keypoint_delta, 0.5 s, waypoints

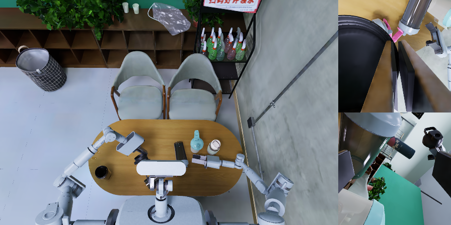R 184 1412 361, -98 10 19, -19 -84 -51, 88. L -152 1273 365, 62 76 -18, 73 -47 49, 4. Camera 1526, 0 89 46, 100 0 0

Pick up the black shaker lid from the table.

L472480495475519498478513505
